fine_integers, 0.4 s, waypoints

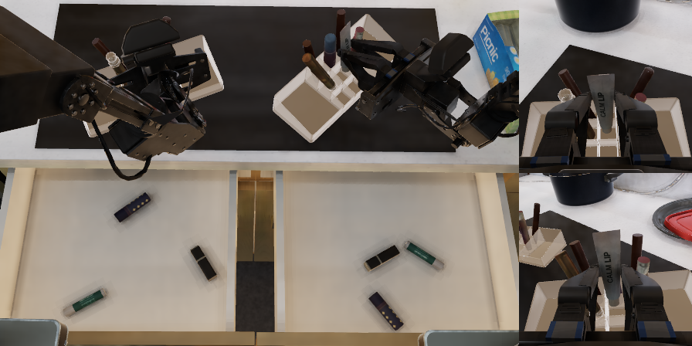R 493 -149 98, 68 72 -14, 71 -70 -8, 22. L 469 162 114, 83 39 -39, 40 -91 -5, 24. Camera -13 -8 810, 39 -1 -92, 1 -100 2
49314,-14880,9775,-18882,-7146,-15842,2159,46893,16166,11422,-23766,-4620,-15466,2381

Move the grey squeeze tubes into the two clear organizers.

49448,-14905,9576,-18889,-7086,-15911,1140,47039,15926,11261,-23605,-4418,-15564,1394
